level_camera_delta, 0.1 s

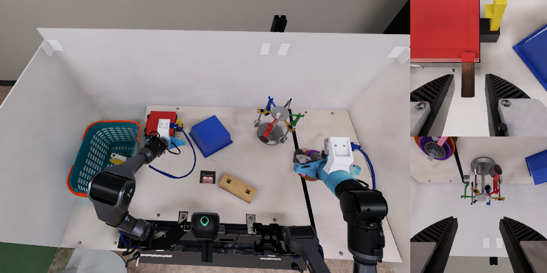R 327 595 283, 5 63 77, -100 2 5, 63. L -172 875 489, 3 82 57, 100 0 -5, 41. Camera 1077, -1 86 50, 100 1 0

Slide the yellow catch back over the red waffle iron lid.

R500500500500500500501 L500496502500501500501
